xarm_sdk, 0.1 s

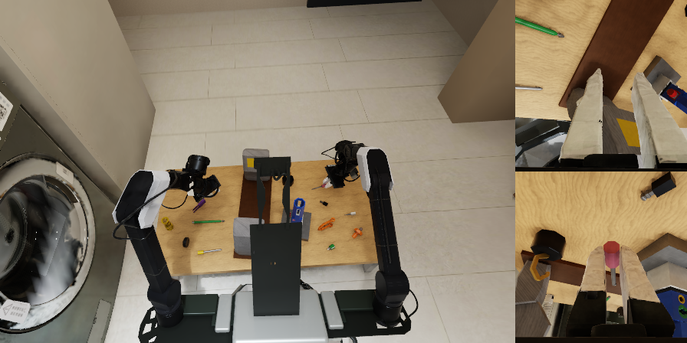R 456 -244 360, 3 35 -94, -97 -24 -12, 12. L 358 216 509, 39 -25 -89, 40 -82 41, 25. Camera -189 39 1439, 56 1 -83, -3 -100 -3
right.set_servo_cartesian([455.8, -243.8, 359.5, -173.0, 19.1, -74.0])
right.set_gripper_position(98)
left.set_servo_cartesian([358.1, 216.1, 509.1, 155.4, -12.8, 31.8])
left.set_gripper_position(212)

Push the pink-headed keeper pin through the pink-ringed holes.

right.set_servo_cartesian([452.7, -209.5, 359.5, -167.4, 21.0, -56.5])
right.set_gripper_position(0)
left.set_servo_cartesian([325.4, 272.9, 532.1, 161.8, -24.8, 22.1])
left.set_gripper_position(205)
